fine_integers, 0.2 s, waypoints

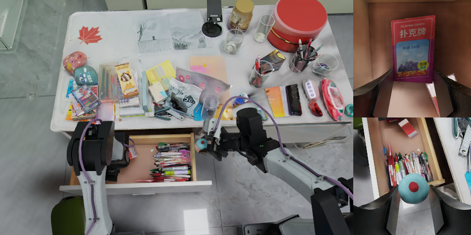R 291 -50 548, 22 85 -47, 97 -25 -1, 43. L 282 334 289, 1 66 -75, 100 -3 -2, 59. Camera 56 51 1362, 39 -2 -92, -6 -100 0
29113,-5018,54768,-17909,-13788,-10599,4319,28160,33429,28931,-18320,-17617,-6803,5912

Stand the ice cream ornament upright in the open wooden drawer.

29113,-5018,54768,-17912,-13788,-10599,0,28404,33373,27651,-18366,-17729,-6855,7466
